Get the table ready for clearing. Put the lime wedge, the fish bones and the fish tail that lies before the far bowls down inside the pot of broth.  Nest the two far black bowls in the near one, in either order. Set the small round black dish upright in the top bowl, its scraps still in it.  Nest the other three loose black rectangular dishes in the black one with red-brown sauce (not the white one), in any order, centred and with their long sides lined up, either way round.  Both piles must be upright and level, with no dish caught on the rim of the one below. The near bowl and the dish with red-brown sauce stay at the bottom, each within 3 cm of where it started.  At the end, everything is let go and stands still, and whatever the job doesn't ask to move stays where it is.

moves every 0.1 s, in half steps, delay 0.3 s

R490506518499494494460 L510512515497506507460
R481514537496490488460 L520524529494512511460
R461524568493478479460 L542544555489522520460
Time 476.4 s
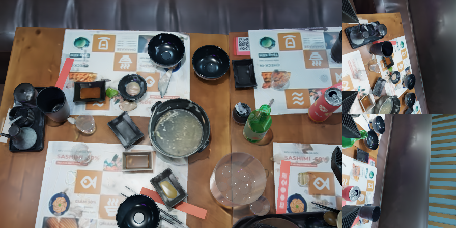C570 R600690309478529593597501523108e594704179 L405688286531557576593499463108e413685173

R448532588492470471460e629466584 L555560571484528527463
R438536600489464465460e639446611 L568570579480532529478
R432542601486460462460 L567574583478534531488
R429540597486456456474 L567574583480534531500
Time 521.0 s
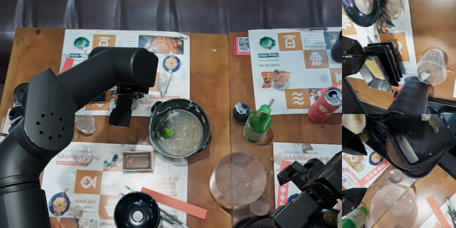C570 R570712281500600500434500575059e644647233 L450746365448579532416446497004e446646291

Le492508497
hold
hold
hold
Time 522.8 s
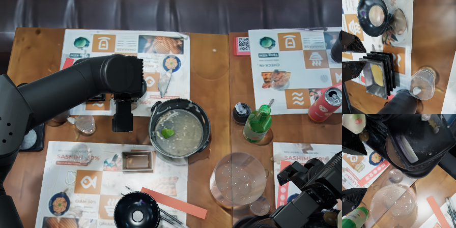C570 R570712281500600500434500575059e644647233 L455742361465587536406470482018e428644285

L510502470520476445500
L510504470517478449500
L508504473516478453500
L505504479509484466500
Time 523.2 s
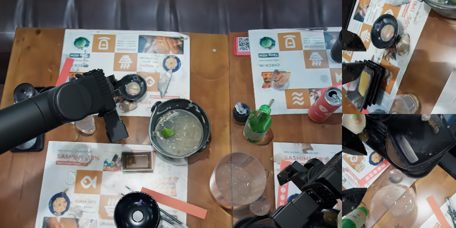C570 R570712281500600500434500575059e644647233 L457741357494589546408513463022e408647272

L502506484505490479500
L503500493505496489500
L501502494
hold
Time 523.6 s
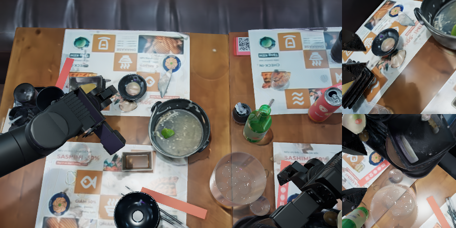C570 R570712281500600500434500575059e644647233 L458741353512582555422542454022e398652260

hold
hold
L507518507500496500500
L512534514500494500500
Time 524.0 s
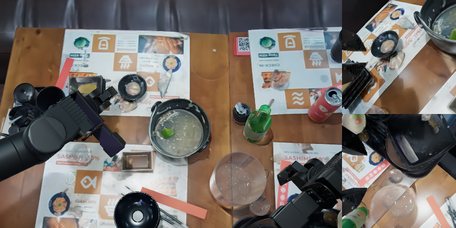C570 R570712281500600500434500575059e644647233 L458741352514581556424545454022e397653259

L523558519498492500500
L522570523498488500500
L521562517498492500500
L514548514
L508536513
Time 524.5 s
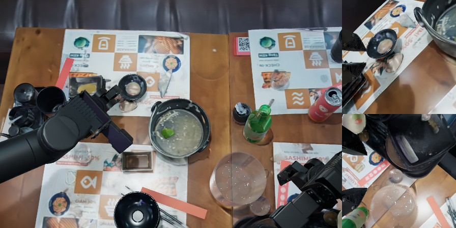C570 R570712281500600500434500575059e644647233 L461749356511581558426546450022e401656263

L508530511
L503518506498498500478
L502508502498498500478
L500502500500500500486
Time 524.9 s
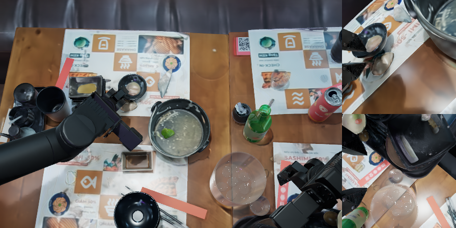C570 R570712281500600500434500575059e644647233 L464757359510581558428545448022e407661268

L500502500500500500495
L500502500500500500495
L500500500500500500495
L500478500
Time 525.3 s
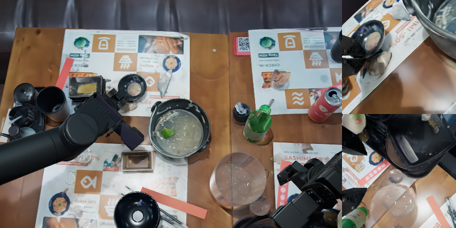C570 R570712281500600500434500575059e644647233 L464759360509582557428545448006e408662269

L500454500
L504424475502510500495
L509408448502522498495
L509424410500524498495
L510442389502520500495
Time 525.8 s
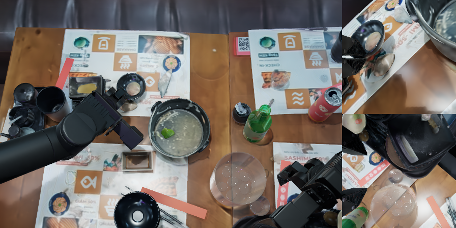C570 R570712281500600500434500575059e644647233 L464754358510582557427544448006e405659267

L516460370500522500495
L515462368500522500495
L514460371500522498495
L516462370500524498495
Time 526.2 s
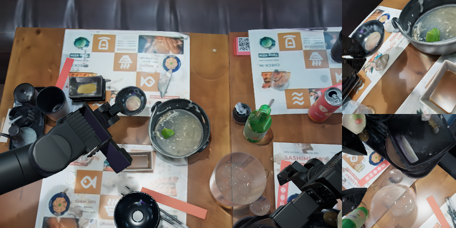C570 R570712281500600500434500575059e644647233 L466740339518582555420545460006e394652254

L512462373500524500495
L512462373500524500495
L512462373500522498495
L514466373500520498495
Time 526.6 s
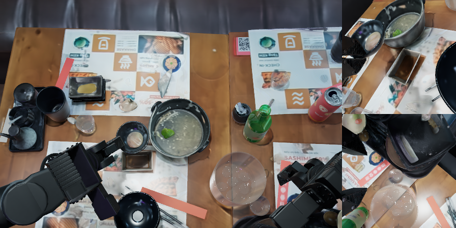C570 R570712281500600500434500575059e644647233 L468733312527582551414544474006e385649233

L513480379500522500495
L513494383500522500495
L508510416500518500495
L506520445498514498495
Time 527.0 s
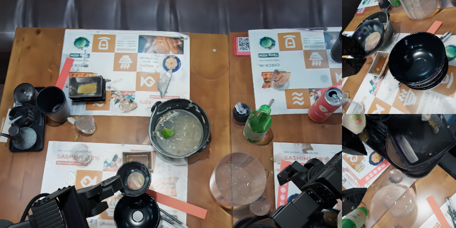C570 R570712281500600500434500575059e644647233 L470727286535582545411544489006e383647209

L502514473498508498495e507504479
L501506490e504508487
hold
hold
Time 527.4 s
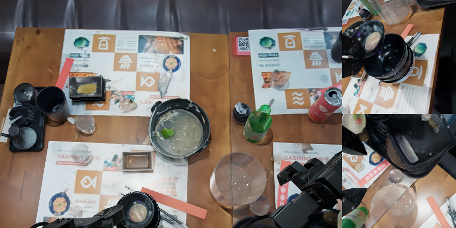C570 R570712281500600500434500575059e644647233 L472728271541582540410545500006e386645194

hold
hold
L498516502501498504495
L498530502499498506495
